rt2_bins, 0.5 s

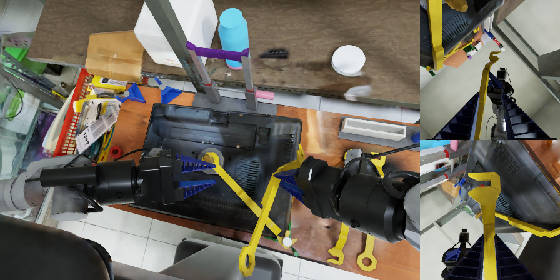R 255 -187 243, 25 69 -68, -62 -42 -66, 18. L 239 -46 270, 30 -90 -31, 75 2 66, 37. Camera 179 -173 854, 22 23 -95, 18 -96 -20

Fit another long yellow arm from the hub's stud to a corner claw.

0 138 159 118 167 143 105 255 128 128 128 128 128 128 162
